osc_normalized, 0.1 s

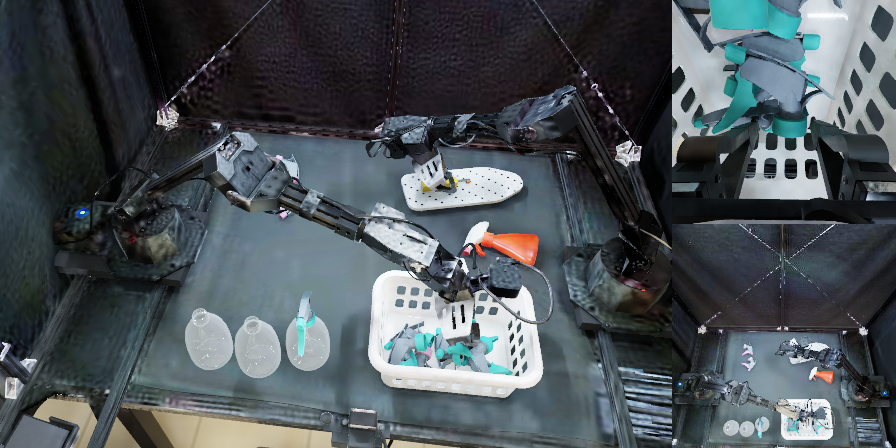R 251 -146 41, 18 -66 -73, 96 27 -1, 44. L -151 -174 72, 0 -50 -87, 100 3 -1, 43. Camera -669 -1 900, 66 9 -75, 13 -99 0

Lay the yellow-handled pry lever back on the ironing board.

[-0.002, -0.004, 0.049, 0.000, 0.000, 0.000, -0.43, -0.003, 0.040, 0.111, 0.005, 0.022, 0.034, -0.41]
